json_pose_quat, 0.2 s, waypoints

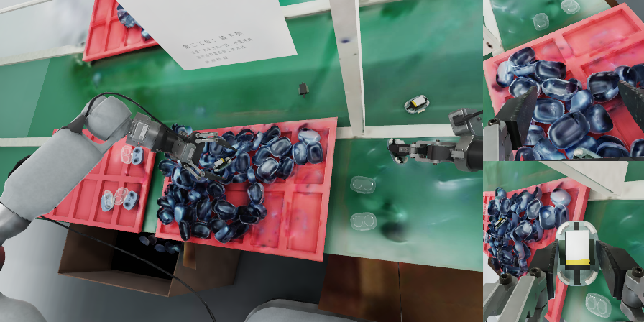R 525 -254 181, 28 73 -62, 20 -68 -71, 36. L 487 121 178, -13 -69 -72, -93 34 -16, 71. Camera 304 -200 861, 25 38 -89, 11 -93 -36
{"right": {"position": [0.525, -0.254, 0.181], "rotation": [0.400, -0.900, -0.035, -0.170], "gripper": 0.036}, "left": {"position": [0.487, 0.121, 0.178], "rotation": [0.262, 0.506, -0.776, 0.271], "gripper": 0.071}}

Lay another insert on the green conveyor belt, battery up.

{"right": {"position": [0.544, -0.279, 0.167], "rotation": [0.355, -0.917, -0.044, -0.179], "gripper": 0.025}, "left": {"position": [0.496, 0.141, 0.170], "rotation": [0.223, 0.488, -0.816, 0.214]}}
